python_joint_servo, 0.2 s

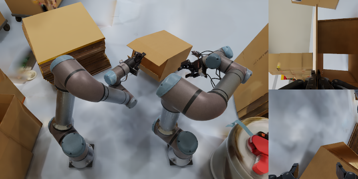R joints 47 -93 110 -84 -55 -34, 457 -345 246, 17 62 -77, 20 74 64, 76. L joints 42 -67 122 -229 -85 -90, 557 -90 315, 73 -68 -10, -7 7 -100, 4. Camera -335 -2 1211, 57 -2 -82, -2 -100 1
right.servo_j([0.814, -1.632, 1.917, -1.467, -0.968, -0.599])
right.gripper.move(0.076)
left.servo_j([0.726, -1.170, 2.129, -3.999, -1.487, -1.568])
left.gripper.move(0.004)

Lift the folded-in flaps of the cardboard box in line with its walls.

right.servo_j([0.825, -1.615, 1.904, -1.478, -0.964, -0.588])
right.gripper.move(0.077)
left.servo_j([0.720, -1.143, 2.183, -4.095, -1.482, -1.572])
left.gripper.move(0.000)
